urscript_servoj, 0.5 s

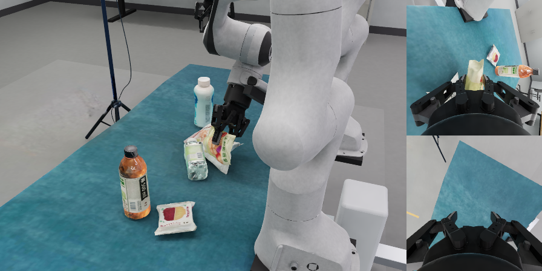R joints -26 -5 -3 -130 0 125 -9, 442 -497 260, 0 0 -100, -91 -42 0, 85. L joints -17 9 -43 -144 32 113 81, 233 10 106, 12 62 -78, 47 66 59, 42. Camera -52 902 689, 31 -80 -52, -93 -36 0
servoj([-0.4503, -0.0818, -0.0586, -2.2679, -0.0030, 2.1876, -0.1574]) # right
rq_move(0) # right
servoj([-0.3020, 0.1540, -0.7519, -2.5092, 0.5645, 1.9765, 1.4089]) # left
rq_move(128) # left

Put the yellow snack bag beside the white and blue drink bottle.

servoj([-0.3401, 0.1945, -0.7958, -2.3153, 0.5454, 1.9175, 1.5866]) # left
rq_move(129) # left
